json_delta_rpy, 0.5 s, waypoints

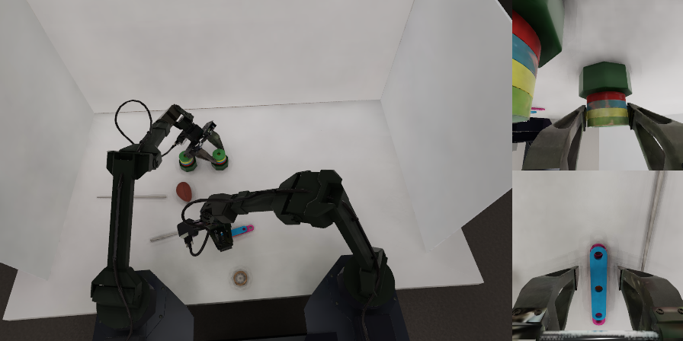R 192 72 20, -1 0 -100, 97 24 -1, 45. L 473 77 50, -37 -60 -71, 85 -52 0, 44. Camera -146 -17 960, 51 -3 -86, -8 -100 -1

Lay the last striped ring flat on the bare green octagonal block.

{"right": {"position": {"x": -0.1, "y": -0.9, "z": -6.2}, "rotation": {"roll": -0.1, "pitch": 0.0, "yaw": 0.1}}, "left": {"position": {"x": 0.4, "y": 1.4, "z": -0.8}, "rotation": {"roll": -0.3, "pitch": 0.0, "yaw": 0.5}, "grip": 0.47}}
